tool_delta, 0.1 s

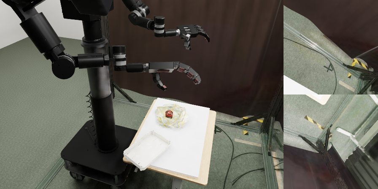R 163 661 1028, 58 73 36, 67 -18 -73, 117, tips -37 85 167, 69 211 227, 66 238 202, 65 258 170. L 394 651 1630, 66 62 -43, -48 -9 -87, 122, tips -34 -91 164, 69 -223 214, 64 -250 188, 61 -267 155. Base. Camera 1244, 0 56 83, 100 0 0

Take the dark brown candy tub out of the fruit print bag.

R538424537517494478500t500500500i500500500r500500500 L500500500i500500500m500500500r500500500
